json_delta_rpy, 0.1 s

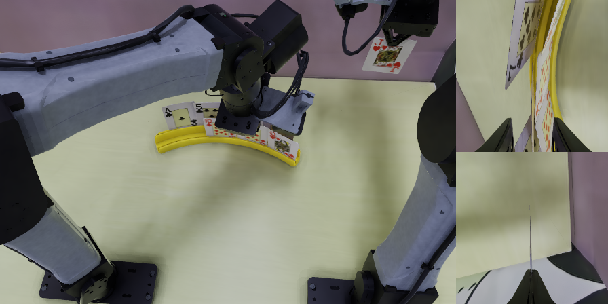R 380 -241 227, 10 -12 -99, 98 -18 12, 0. L 287 -10 127, 31 -5 -95, -93 19 -31, 29. Camera -39 -24 611, 46 7 -89, 8 -100 -4

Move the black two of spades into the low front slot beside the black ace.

{"left": {"position": {"x": 0.4, "y": 0.3, "z": 0.5}, "grip": 0.31}}
